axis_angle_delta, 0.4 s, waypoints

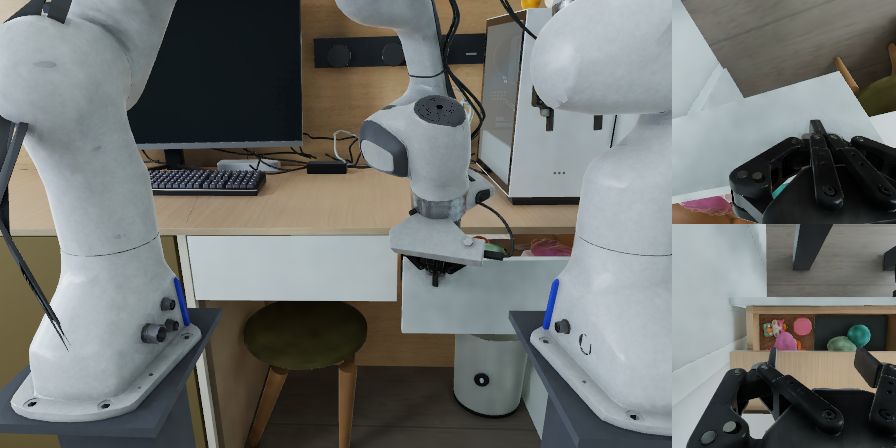R 370 -381 202, -22 0 -97, 0 100 -1, 80. L 271 -132 -48, 36 -7 -93, 31 95 4, 0. Camera -525 -8 348, 94 7 -34, 6 -100 -3

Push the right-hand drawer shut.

right position: 0.0 0.0 0.0; gripper: 8.0
left position: 7.4 -0.1 -0.2; rotation: 0.94 -0.34 0.08 0.5
